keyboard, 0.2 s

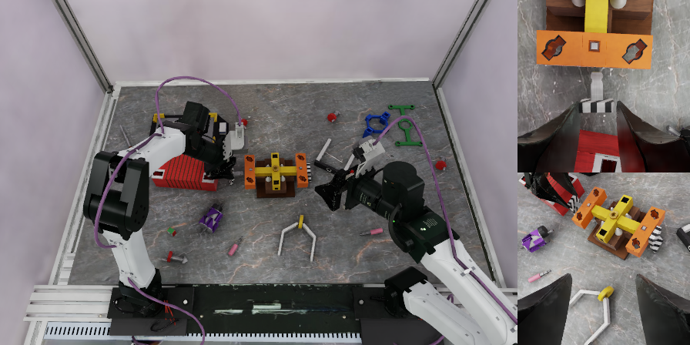R 142 742 403, -63 32 71, 78 28 56, 60. L -105 887 526, 70 71 6, 8 0 -100, 32. Camera 956, -3 86 50, 100 3 0

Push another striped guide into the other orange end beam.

L> d1 x14
